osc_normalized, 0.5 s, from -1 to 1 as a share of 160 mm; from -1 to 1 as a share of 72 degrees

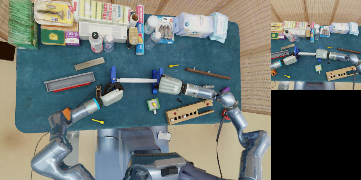R 415 -64 123, 0 3 -100, 1 100 3, 20, tips -16 98 112, -35 115 139, -40 78 98, -55 78 85, -68 79 71. L 421 196 119, 74 -4 -67, -3 -100 3, 20, tips -7 99 113, 12 116 145, 17 79 86, 33 80 75, 51 81 70. Camera 352 246 948, 4 -20 -98, -1 -98 20

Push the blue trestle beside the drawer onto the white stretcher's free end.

[-0.001, 0.002, 0.000, 0.002, -0.001, 0.001, 1.00, 0.000, 0.000, 0.000, 0.000, 0.000, 0.000, 0.000, 0.000, 0.000, 0.000, 0.000, 0.000, 0.000, 0.000, 0.000, 0.001, -0.072, -0.001, -0.002, 0.001, -0.001, 1.00, 0.000, 0.000, 0.000, 0.000, 0.000, 0.000, 0.000, 0.000, 0.000, 0.000, 0.000, 0.000, 0.000, 0.000, 0.000]
